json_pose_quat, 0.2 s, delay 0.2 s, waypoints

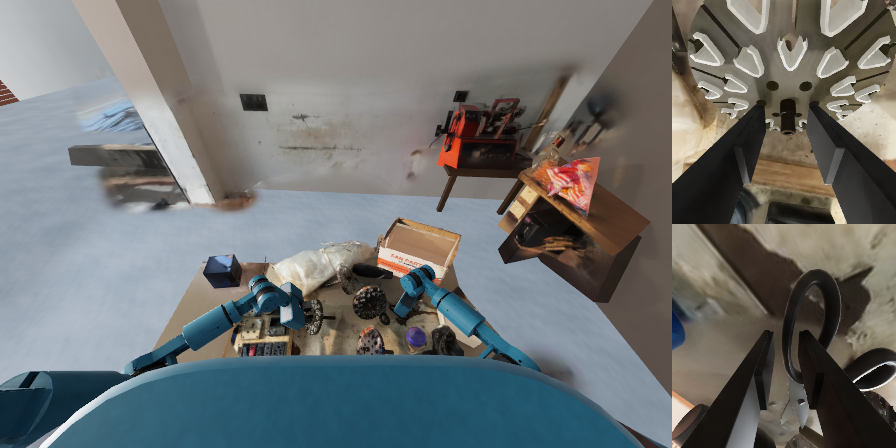R 481 -278 20, 6 7 -100, -78 62 0, 19. L 426 114 82, 8 -40 -92, -98 -19 0, 33. Base. Camera 60 1 936, 72 0 -70, -1 -100 0
{"right": {"position": [0.481, -0.278, 0.020], "rotation": [0.043, -0.435, 0.899, 0.019], "gripper": 0.019}, "left": {"position": [0.426, 0.114, 0.082], "rotation": [0.131, 0.754, -0.623, 0.158], "gripper": 0.033}, "base": [0.000, 0.000, 0.000]}

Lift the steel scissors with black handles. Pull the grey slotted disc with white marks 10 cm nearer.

{"right": {"position": [0.480, -0.280, 0.015], "rotation": [0.047, -0.435, 0.899, 0.019], "gripper": 0.018}, "left": {"position": [0.427, 0.112, 0.078], "rotation": [0.130, 0.755, -0.623, 0.159], "gripper": 0.032}}
